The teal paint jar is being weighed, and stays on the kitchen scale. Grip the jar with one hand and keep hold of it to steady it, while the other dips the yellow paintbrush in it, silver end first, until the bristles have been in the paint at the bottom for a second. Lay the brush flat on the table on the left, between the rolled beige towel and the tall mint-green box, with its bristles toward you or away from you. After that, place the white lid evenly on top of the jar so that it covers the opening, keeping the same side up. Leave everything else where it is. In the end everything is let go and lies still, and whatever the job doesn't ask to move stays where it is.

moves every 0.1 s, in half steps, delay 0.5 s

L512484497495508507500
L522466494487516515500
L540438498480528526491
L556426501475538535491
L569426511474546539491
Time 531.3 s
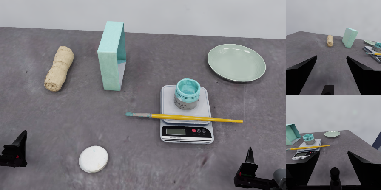C549 R570624313517521596598504482088 L421626329518522596598486485088

L572434519474548541495
L579448531474550539492
L584454536476550539494
L594470541477552536493
L601478543477554534495
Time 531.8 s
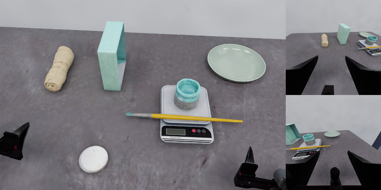C549 R570624313517521596598504482088 L429613330530539587595498468080

L611498544477554532493
L616510541479556530495
L622530534479556528493
L623542530479556528494
L623562520480554526492
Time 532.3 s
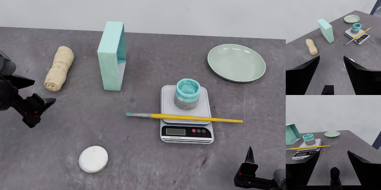C549 R570624313517521596598504482088 L449600339544565562573514434069

L618572513480552522495
L611584503480550520493
L606592498482546518495
L596600491481542516492
L587602488483538514495
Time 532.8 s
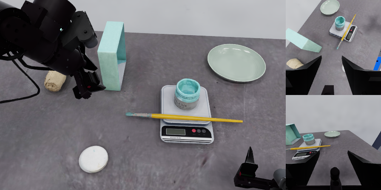C549 R570624313517521596598504482088 L478605350546584530536514408058

L559580490487526509500
L537558492491516507500
L518528496494506503500
L506516495
L501512494
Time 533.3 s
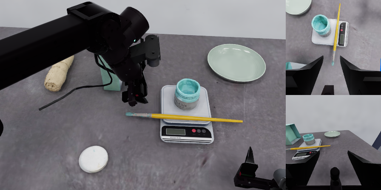C549 R570624313517521596598504482088 L504624353539592504500505400048

L501512494
L501510494
L501510494
L501510494
L500506496
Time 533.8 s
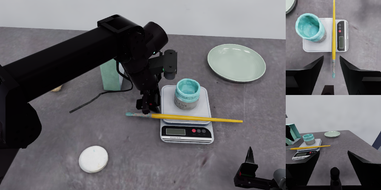C549 R570624313517521596598504482088 L511633353536593498491502400047

hold
hold
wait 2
L504518498500500500495
L510532495500498500495
L518542496500498500493
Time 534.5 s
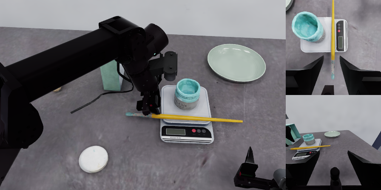C549 R570624313517521596598504482088 L511634352536593497491500400047

L522542500502496498495
L516538502502496498494
L510528503
L509510505504498500463
L504502504502498500465
L502502502502498500479
L502502500500500500488
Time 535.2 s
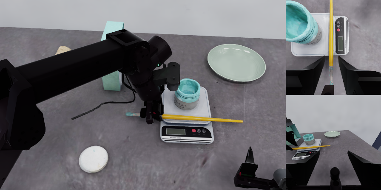C549 R570624313517521596598504482088 L513642350535593495491499400038

L502502500500500500488
L500502500500500500488
hold
hold
hold
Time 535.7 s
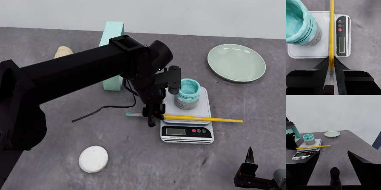C549 R570624313517521596598504482088 L514644351536593497492500400013

hold
R492496505498494498500 L496476502501498494490
R483490512494486497500 L490452503501498490490
R468478525493474495500 L491406509501494470490
R459466536493466493500 L497370514504492453490
R456466544495460492500 L514368523506488441490
R456466548497458492500 L530384521506488437490
R457472554499456494500 L542406518506488435490
R459476558499456494500 L544412522506488435490
R462484562502458496500 L547414530508488433490
R466490564504458498500 L547416532508488433490
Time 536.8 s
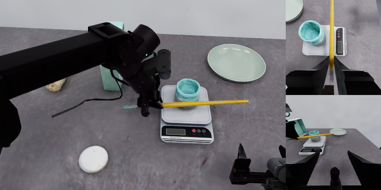C549 R564623317502529596600500498088 L513629352553585499496502400013

R470500565506456501500 L547422534510488433490
R472508567508456501500 L546422536510486433490
R472522567510456503500 L546426540509486431490
R474530567511458505500 L548434540508486433490
R472540561511462507500 L539440534506488435490
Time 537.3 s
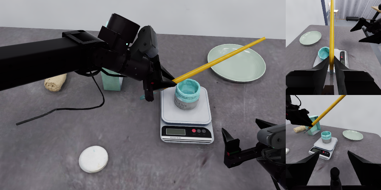C549 R555621330472535589595498530088 L522612356586550508507504400013

R469544557511466505500 L531440529506488437490
R470532541508478503500 L516446523505490449490
R474516527506488503500 L505458514503492464490
R485504513504494502500 L499468510502494480490
R494502505 L497478510501494490490
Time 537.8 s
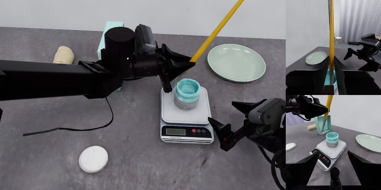C549 R550628345443532576581501559088 L534602363598503518518503402013

L497484510502496496490
L497488508
L497490508
L497490508
L497492508
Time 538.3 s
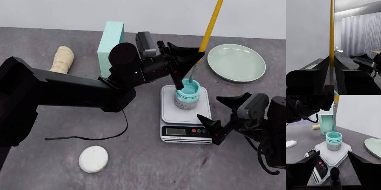C549 R545634353434527570572500569088 L538596366595475521522500402013

L499494506
L498498504
hold
hold
hold
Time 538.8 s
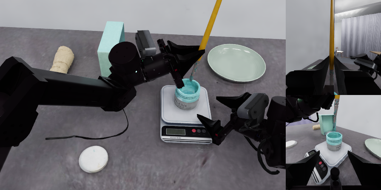C549 R544634353433527569572500569088 L538594366594474522522500403013

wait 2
R489502515
R481506528 L500502500
R466512543 L500506500
R461516552 L498508500
R457518552 L498512500
R459518550 L498512500
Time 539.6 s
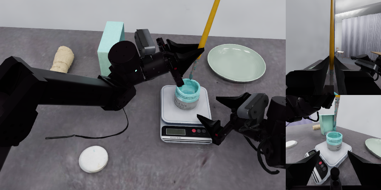C549 R544634353433527569572500570088 L537594367594474523523500403013

R468514539 L498514500
R478510526 L498514500
R493506513500504500474 L498514500
R499504506500504500474 L498514498
R502502504500504500485 L498512498
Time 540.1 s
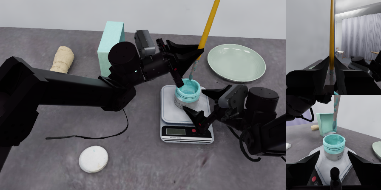C549 R535637363432527568571501571088 L537595367594474523523500403013

R502502502500502498492 L498512498
R502502502500502498492 L498524498
R502502502500502498492 L498538498
L498556498
L496566496
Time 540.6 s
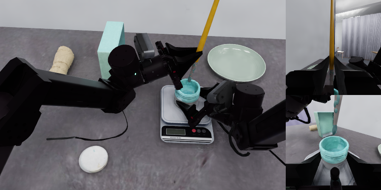C549 R531639367432527569571501570071 L537597368594474523524500403013

L495564494
L495558492
L495538494
L495526494
L497512494
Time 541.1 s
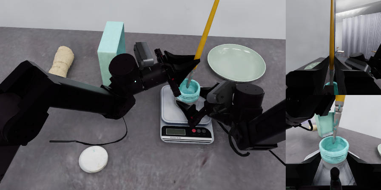C549 R531639367433527569572500570071 L537605368594474523524499403013

L499506494
L500506496
L500508496
L500508496
L499506494
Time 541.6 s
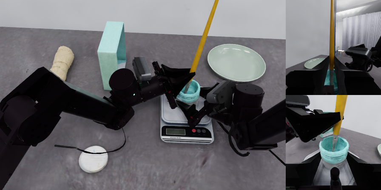C549 R531639367433527569572500570071 L536615368593473524525500403013

L500506496
L502506498
L502506498
L502506498
L502506498
L502506498
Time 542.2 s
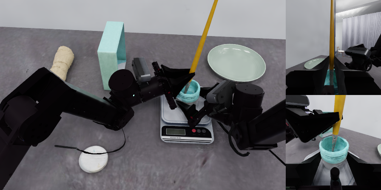C549 R531639367433527569572500570071 L535615367593473523524500403013

L502506498
L502504500
L502504500
L502504500
L502504498
L500504500
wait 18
L502476500
L504450502
L504402500
L504354500505498493490
R496500498 L463342508506480495490
R496500498 L425364513502464502490
R496500498500498502518 L390418523497448508490
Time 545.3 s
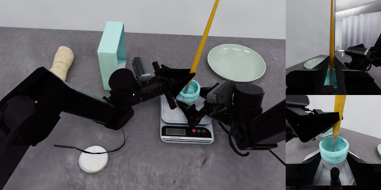C549 R531639367433527569572500570071 L536615367594476523523499403013

R496502496500498502518 L370452531495440513490
R494498497502496502513 L362476531495438515490
R489492495502494502500 L360478528496438517490
R506486479502494502500 L362482525494440517490
R525482463 L362486527494442517490
